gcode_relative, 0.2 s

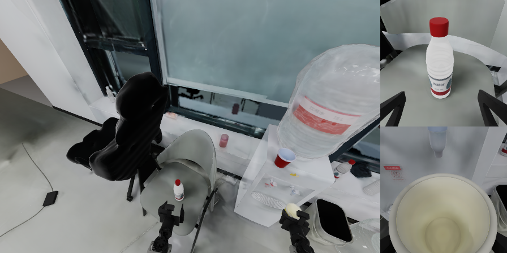R 401 -485 590, 82 -38 -42, -42 -91 0, 65. L 450 149 602, 92 -18 -34, -19 -98 0, 89. Base. Camera 160 61 1477, 73 0 -69, -1 -100 0

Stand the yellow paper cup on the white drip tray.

T1 G91 G1 X3.2 Y-0.9 Z-29.6 A0.0 B0.0 C-0.4 S63.6
